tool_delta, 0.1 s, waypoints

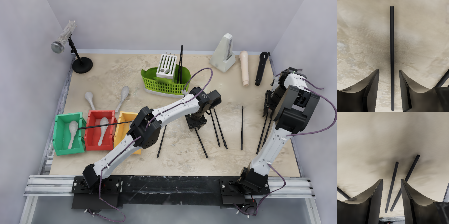R 495 953 492, 0 100 -1, 96 0 -30, 30. L 129 955 422, -6 99 15, 95 1 30, 30. Camera 975, 0 88 47, 100 0 0

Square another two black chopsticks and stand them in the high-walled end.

R504500500500502500501 L501501497498500499501
